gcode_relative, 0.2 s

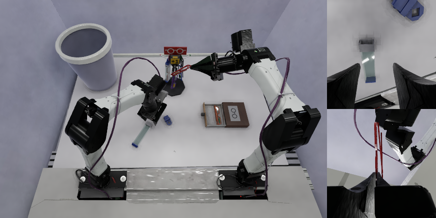R 337 -71 359, 7 94 -33, -91 -8 -40, 3. L 261 100 73, 10 -14 -98, -49 -87 8, 54. Camera -112 42 851, 49 0 -87, -1 -100 0

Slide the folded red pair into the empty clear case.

T1 G91 G1 X0.0 Y0.0 Z0.0 A0.0 B0.0 C0.0 S0.0
T2 G91 G1 X-0.5 Y3.7 Z-6.6 A1.7 B1.2 C-0.6 S53.8
